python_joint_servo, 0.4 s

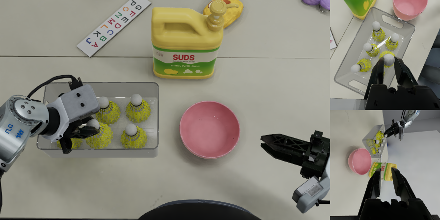R joints -79 -92 94 4 -31 -51 -36, 258 -132 193, 33 90 -28, 17 23 96, 22. L joints -46 80 -38 -4 -43 37 -51, 290 191 114, 25 -50 -83, -88 -47 2, 20. Camera 77 31 742, 38 3 -92, 8 -100 0
right.servo_j([-1.370, -1.612, 1.646, 0.070, -0.546, -0.883, -0.631])
right.gripper.move(0.022)
left.servo_j([-0.810, 1.388, -0.659, -0.071, -0.757, 0.652, -0.891])
left.gripper.move(0.020)

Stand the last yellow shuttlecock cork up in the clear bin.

left.servo_j([-0.735, 1.285, -0.710, 0.036, -0.675, 0.520, -0.827])
left.gripper.move(0.013)
